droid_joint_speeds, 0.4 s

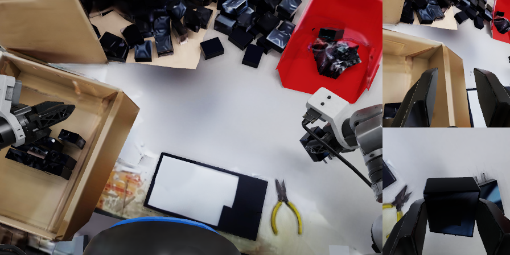R joints -56 -62 45 27 25 45 62, 301 -258 102, 12 27 -95, 71 -70 -11, 42. L joints -26 65 16 10 -60 67 -37, 318 236 190, 63 -60 -49, -33 -78 53, 36. Camera 91 -8 753, 33 1 -94, 4 -100 0

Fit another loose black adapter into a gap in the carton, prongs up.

[0.01, 0.02, -0.16, 0.04, 0.15, -0.10, 0.04, 1.00, -0.05, -0.17, 0.03, 0.06, -0.07, -0.09, -0.04, 0.56]
